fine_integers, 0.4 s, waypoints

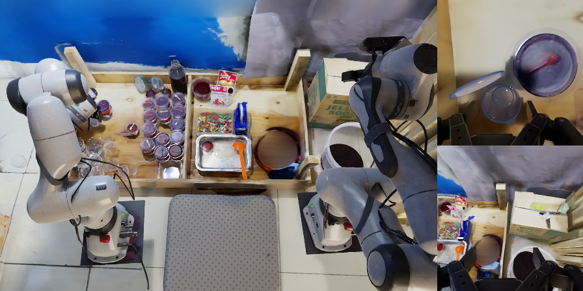R 349 -474 591, 47 0 -88, 0 -100 0, 88. L 540 605 40, 9 -2 -100, -12 -99 1, 78. Camera -256 6 1489, 40 -1 -92, -5 -100 -1
34923,-47385,59062,30466,-33,7653,8840,54032,60509,3982,31204,-1815,1499,7841

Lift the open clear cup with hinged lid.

34924,-47386,59063,30466,-32,7653,8840,54218,60547,3307,31200,-1845,1539,7810
